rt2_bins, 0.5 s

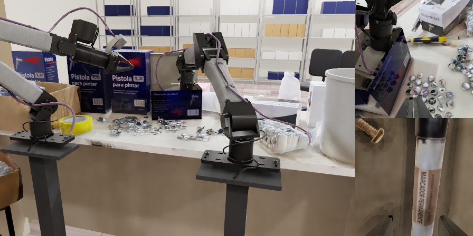R 526 -22 34, 38 16 -91, 85 31 42, 32. L 235 103 246, 62 -72 -32, -79 -59 -19, 0. Camera -741 -349 392, 92 26 -30, 27 -96 0

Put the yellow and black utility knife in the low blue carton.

0 117 116 200 135 114 126 164 128 128 128 128 128 128 255
